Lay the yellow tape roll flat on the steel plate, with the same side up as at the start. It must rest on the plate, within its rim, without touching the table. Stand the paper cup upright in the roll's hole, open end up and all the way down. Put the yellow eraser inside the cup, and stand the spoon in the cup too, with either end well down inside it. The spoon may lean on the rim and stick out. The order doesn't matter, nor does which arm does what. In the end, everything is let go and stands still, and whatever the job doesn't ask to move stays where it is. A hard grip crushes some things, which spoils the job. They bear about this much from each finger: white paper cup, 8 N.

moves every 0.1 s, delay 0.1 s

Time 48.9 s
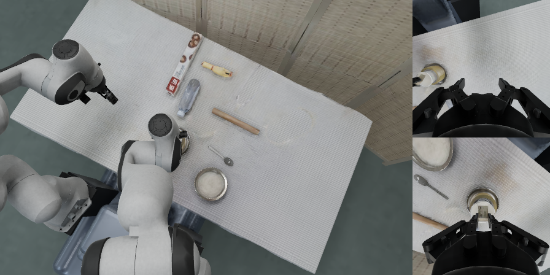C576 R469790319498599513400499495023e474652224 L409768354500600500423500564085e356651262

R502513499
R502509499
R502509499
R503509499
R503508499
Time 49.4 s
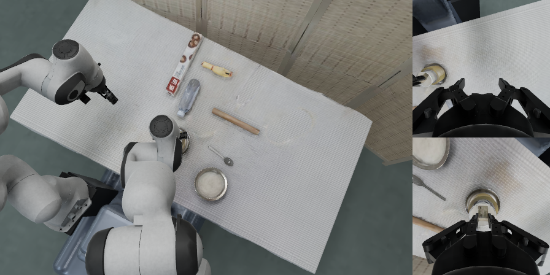C576 R469794319498599513400499495023e475653229 L409768354500600500423500564085e356651262

R503509499
R502510499
R502509499
R502506499
R503504499
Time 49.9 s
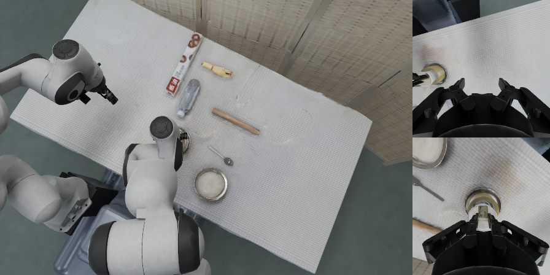C576 R469797319498599513400499495023e476654231 L409768354500600500423500564085e356651262

R503502499
R503501499
R503500499
R503500499
R503500499
R503500499
R503500499
R503500499
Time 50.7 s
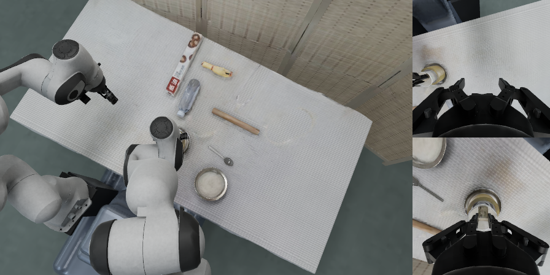C576 R469797319498599513400499495023e476654232 L409768354500600500423500564085e356651262

R503501499
R502501498
R502501498
R501501498
R501501498
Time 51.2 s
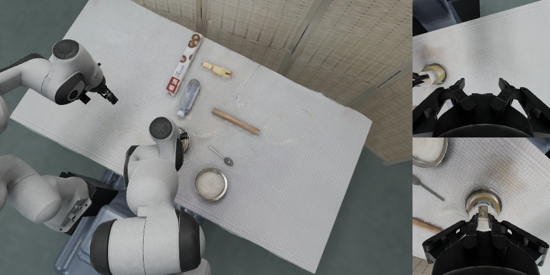C576 R470797319499599514400500494023e476654232 L409768354500600500423500564085e356651262

R501501498500500500514
R501500498500500500506
R501500499500500500506
R501500499
hold
